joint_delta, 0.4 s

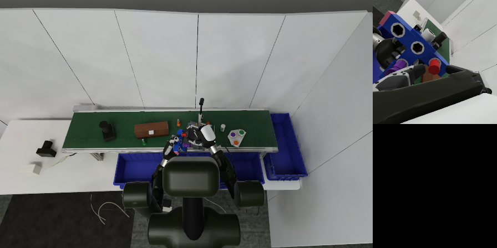R joints -4 -9 23 -28 -40 5 8, 354 22 276, 18 92 -33, 74 9 67, 32, tips -6 121 172, -8 172 177, -15 118 112, -34 121 109, -54 124 107. L joints 6 -3 -2 9 -57 9 -45, 329 103 248, -5 -25 97, 97 -24 -1, 22, tips 5 131 166, 8 174 170, 20 125 109, 38 127 108, 58 129 106. Camera -161 9 1270, 51 2 -86, -1 -100 -2

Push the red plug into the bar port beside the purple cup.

R498520507523478489487499t500501500l500500500 L500500500500500500500478t500500500i500500500
